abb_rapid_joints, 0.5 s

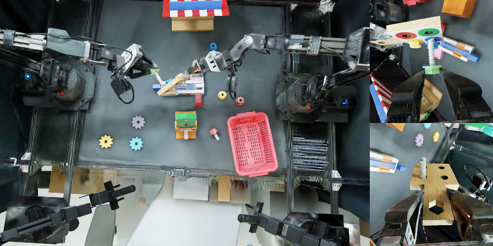R joints -13 -10 30 -119 -33 -5, -3 -13 238, -31 78 -55, -49 36 79, 38. L joints 0 -29 45 5 25 68, 16 109 218, 3 -76 -65, -30 61 -73, 24. Camera -311 -21 1048, 18 1 -98, 6 -100 0
T_ROB_R: MoveAbsJ [-13.1,-9.8,29.8,-119.1,-32.9,-4.6], vmax, fine, tool0;
T_ROB_R: g_MoveTo 37.7;
T_ROB_L: MoveAbsJ [0.4,-29.1,45.0,4.9,24.6,67.9], vmax, fine, tool0;
T_ROB_L: g_MoveTo 24.1;

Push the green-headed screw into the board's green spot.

T_ROB_R: g_MoveTo 20.2;
T_ROB_L: MoveAbsJ [-1.3,-27.4,43.2,7.6,24.3,63.6], vmax, fine, tool0;
T_ROB_L: g_MoveTo 12.3;
